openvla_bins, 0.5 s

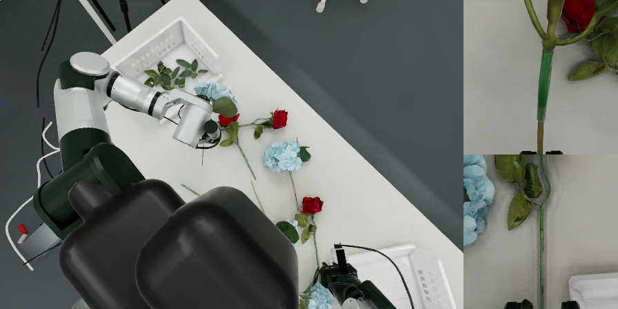R 332 377 861, -4 -13 99, 99 -12 2, 23. L -96 -63 900, 1 9 100, 99 13 -2, 3. Camera 1056, 0 -18 -98

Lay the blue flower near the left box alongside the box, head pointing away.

128 128 128 128 128 128 69 131 109 132 129 132 146 0
